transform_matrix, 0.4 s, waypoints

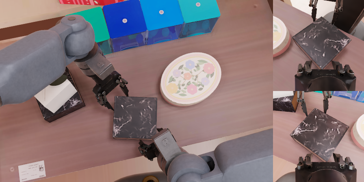R 299 -4 48, 42 20 -88, 44 -90 0, 60. L 414 76 51, -38 -28 -88, -60 80 1, 60. Camera 203 48 958, 26 -3 -97, -12 -99 0
right matrix: 0.794 0.437 0.423 0.299 0.388 -0.899 0.202 -0.004 0.469 0.003 -0.883 0.048; gripper: 0.060
left matrix: -0.704 -0.596 -0.385 0.414 -0.527 0.803 -0.279 0.076 0.475 0.006 -0.880 0.051; gripper: 0.060

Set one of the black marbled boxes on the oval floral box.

right matrix: 0.783 0.436 0.444 0.310 0.378 -0.900 0.217 0.002 0.494 -0.002 -0.869 0.064; gripper: 0.059
left matrix: -0.704 -0.586 -0.400 0.406 -0.507 0.810 -0.293 0.067 0.496 -0.003 -0.868 0.063; gripper: 0.059
